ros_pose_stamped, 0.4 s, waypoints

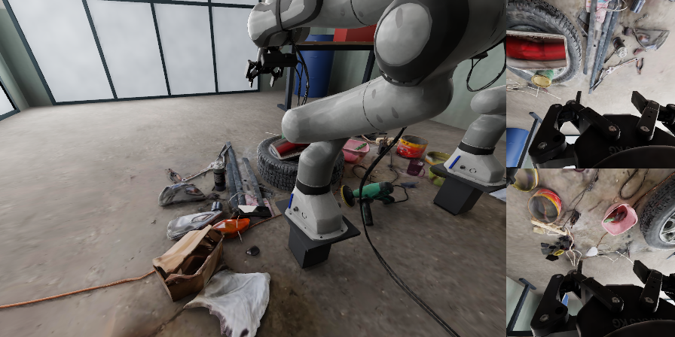R 350 -492 609, 49 0 -87, 1 100 1, 87. L 353 501 597, 48 1 -88, 1 100 2, 88. Camera -492 829 740, 81 -28 -51, -33 -94 0
right_pose: {position: {x: 0.3496, y: -0.4924, z: 0.6091}, orientation: {x: 0.006, y: 0.967, z: 0.003, w: 0.256}}
right_gripper: {position: 0.0874}
left_pose: {position: {x: 0.3530, y: 0.5007, z: 0.5969}, orientation: {x: 0.008, y: 0.969, z: 0.007, w: 0.247}}
left_gripper: {position: 0.0876}

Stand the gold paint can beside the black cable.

left_pose: {position: {x: 0.3797, y: 0.5060, z: 0.5946}, orientation: {x: 0.018, y: 0.969, z: 0.042, w: 0.244}}
